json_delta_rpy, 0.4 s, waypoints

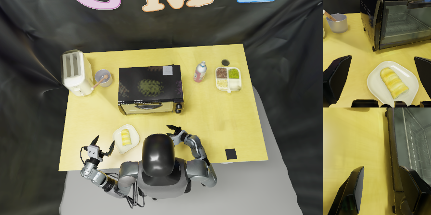R 219 -35 99, 48 72 -50, 74 -2 68, 44. L 155 285 183, 91 -33 -25, -33 -94 5, 82. Camera -22 -5 1149, 34 0 -94, -2 -100 -1

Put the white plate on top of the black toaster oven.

{"right": {"position": {"x": -16.2, "y": 65.2, "z": -22.6}, "rotation": {"roll": -11.6, "pitch": -8.7, "yaw": 20.9}, "grip": 0.45}}
